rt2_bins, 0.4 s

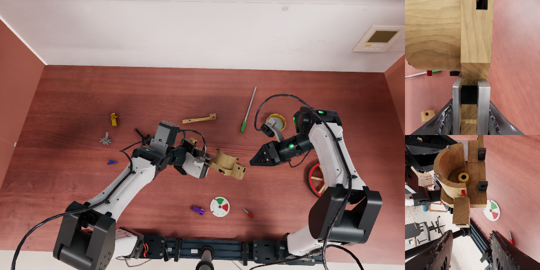R 261 -139 200, -21 75 -63, 28 -57 -77, 38. L 285 27 139, 15 -75 -65, -81 29 -52, 24. Camera 47 17 934, 38 2 -93, 4 -100 -1

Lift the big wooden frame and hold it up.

0 125 137 128 134 131 130 152 128 128 127 127 129 127 255
